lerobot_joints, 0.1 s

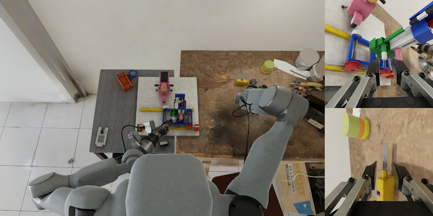R joints -137 -63 35 76 -107 17 -19, 674 -478 37, 66 -32 -68, -70 6 -71, 30. L joints 44 -43 33 -132 -91 -13 -46, 405 -13 134, 72 -50 -48, -1 -70 71, 19. Camera -7 4 1229, 40 2 -91, 1 -100 -1
{"right_j1.pos": -136.8, "right_j2.pos": -63.1, "right_j3.pos": 35.0, "right_j4.pos": 76.2, "right_j5.pos": -107.2, "right_j6.pos": 17.0, "right_j7.pos": -18.9, "right_grip.pos": 30, "left_j1.pos": 44.4, "left_j2.pos": -42.6, "left_j3.pos": 33.0, "left_j4.pos": -132.3, "left_j5.pos": -90.6, "left_j6.pos": -13.4, "left_j7.pos": -45.5, "left_grip.pos": 19}

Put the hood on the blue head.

{"right_j1.pos": -137.8, "right_j2.pos": -63.3, "right_j3.pos": 35.3, "right_j4.pos": 74.8, "right_j5.pos": -107.3, "right_j6.pos": 16.5, "right_j7.pos": -18.3, "right_grip.pos": 30, "left_j1.pos": 44.4, "left_j2.pos": -42.6, "left_j3.pos": 33.0, "left_j4.pos": -132.3, "left_j5.pos": -90.6, "left_j6.pos": -13.4, "left_j7.pos": -45.5, "left_grip.pos": 20}
